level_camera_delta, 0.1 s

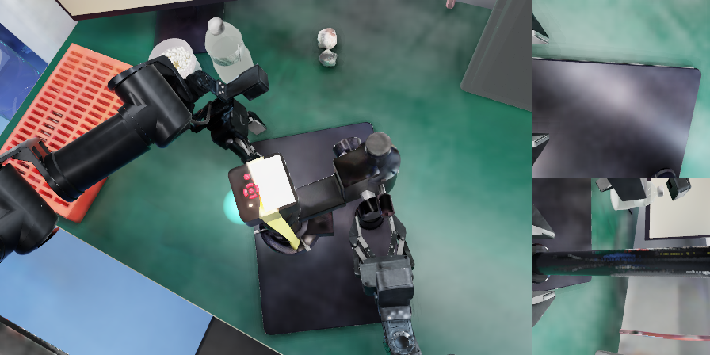R 44 775 175, -10 21 97, 99 0 11, 51. L -166 815 353, 49 85 -18, 10 -26 -96, 82. Camera 850, -18 93 33, 98 19 0

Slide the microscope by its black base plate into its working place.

R499499523500500500494 L500508496500500500499
